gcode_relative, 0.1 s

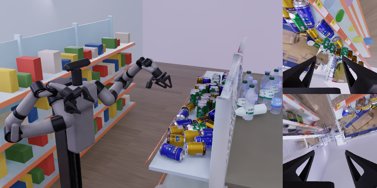R 319 -246 276, 93 3 -36, 8 95 30, 89. L 416 386 209, 55 31 -78, -77 55 -33, 73. Base. Camera 1207 -1178 795, -50 80 -34, 85 53 0

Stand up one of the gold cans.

T2 G91 G1 X13.4 Y18.6 Z-17.8 A-2.1 B3.0 C4.4 S73.2
